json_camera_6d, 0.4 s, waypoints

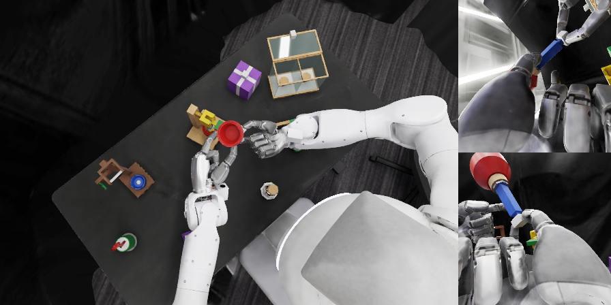R 39 -66 811, -66 -21 -72, 59 -74 -33, 20, tips -43 -82 196, -42 -109 196, -22 -77 98, -3 -78 93, 16 -85 82. L -3 -29 769, 68 -71 17, -73 -67 15, 33, tips -49 71 198, -49 112 197, -28 75 100, -8 77 94, 9 86 86. Camera 996, 0 -19 -98
{"right": {"position": [0.039, -0.066, 0.811], "rotation": [0.458, 0.642, -0.615, 0.591, -0.737, -0.329], "gripper": 0.020, "thumb": [-0.043, -0.082, 0.196], "index": [-0.042, -0.109, 0.196], "middle": [-0.022, -0.077, 0.098], "ring": [-0.003, -0.078, 0.093], "little": [0.016, -0.085, 0.082]}, "left": {"position": [-0.003, -0.029, 0.769], "rotation": [-0.006, 0.231, 0.973, -0.729, -0.667, 0.154], "gripper": 0.033, "thumb": [-0.049, 0.071, 0.198], "index": [-0.049, 0.112, 0.197], "middle": [-0.028, 0.075, 0.100], "ring": [-0.008, 0.077, 0.094], "little": [0.009, 0.086, 0.086]}}

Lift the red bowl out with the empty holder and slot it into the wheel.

{"right": {"position": [0.039, -0.066, 0.811], "rotation": [0.458, 0.642, -0.615, 0.591, -0.737, -0.329], "gripper": 0.005, "thumb": [-0.043, -0.082, 0.197], "index": [-0.042, -0.109, 0.196], "middle": [-0.022, -0.077, 0.098], "ring": [-0.003, -0.078, 0.093], "little": [0.016, -0.085, 0.082]}, "left": {"position": [0.018, -0.053, 0.777], "rotation": [-0.027, 0.225, 0.974, -0.728, -0.673, 0.135], "gripper": 0.036, "thumb": [-0.049, 0.071, 0.198], "index": [-0.049, 0.111, 0.196], "middle": [-0.028, 0.075, 0.100], "ring": [-0.008, 0.077, 0.094], "little": [0.009, 0.086, 0.086]}}
